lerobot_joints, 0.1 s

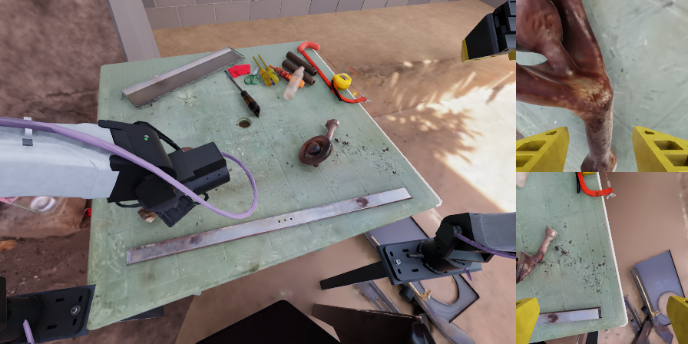R joints -13 76 97 -84 -6 -12, 271 -443 302, 47 0 -88, 1 -100 1, 94. L joints -66 102 64 -54 -27 -17, 189 157 47, 41 21 -89, -67 -59 -45, 47. Camera -35 17 481, 52 -12 -85, -14 -99 6
{"right_j1.pos": -12.9, "right_j2.pos": 76.5, "right_j3.pos": 97.3, "right_j4.pos": -83.7, "right_j5.pos": -6.1, "right_j6.pos": -12.2, "right_grip.pos": 100, "left_j1.pos": -66.3, "left_j2.pos": 102.2, "left_j3.pos": 64.1, "left_j4.pos": -53.6, "left_j5.pos": -27.3, "left_j6.pos": -16.5, "left_grip.pos": 49}

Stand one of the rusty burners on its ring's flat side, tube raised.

{"right_j1.pos": -12.9, "right_j2.pos": 76.5, "right_j3.pos": 97.3, "right_j4.pos": -83.7, "right_j5.pos": -6.1, "right_j6.pos": -12.2, "right_grip.pos": 100, "left_j1.pos": -65.0, "left_j2.pos": 102.9, "left_j3.pos": 61.7, "left_j4.pos": -49.7, "left_j5.pos": -27.4, "left_j6.pos": -14.5, "left_grip.pos": 49}
